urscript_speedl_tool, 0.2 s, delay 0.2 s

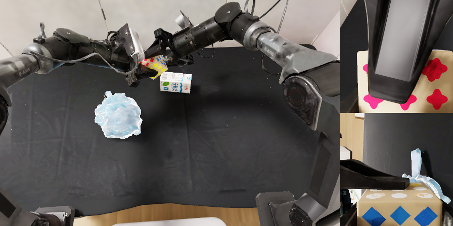R -41 486 420, -82 57 0, 56 81 15, 56. L -58 496 405, 77 59 25, 31 0 -95, 56. Camera 684, 0 89 45, 100 0 0

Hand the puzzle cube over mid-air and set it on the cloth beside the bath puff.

speedl(in_tool([-0.001, 0.004, 0.003, -0.02, 0.00, 0.00]), a=5) # right
rq_move(0) # right
speedl(in_tool([0.000, 0.002, 0.000, 0.00, 0.00, 0.00]), a=5) # left
rq_move(216) # left
